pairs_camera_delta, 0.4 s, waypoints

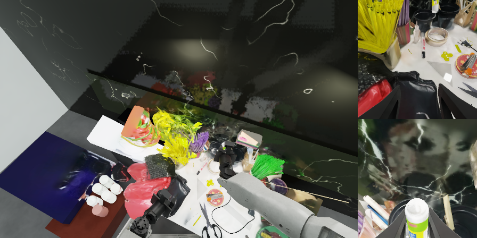R 244 151 959, 15 -53 84, 98 16 -7, 24. L -29 343 823, 57 -33 76, 77 53 -35, 43. Base. Camera 1056, 0 -57 -82

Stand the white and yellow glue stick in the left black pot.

R: position x=+6 y=-38 z=+35 rotation rx=+7.0 ry=+0.0 rz=+0.5 grip=-24 | L: grip=+1 | base forward=+0 left=+0 turn_left=+0.0
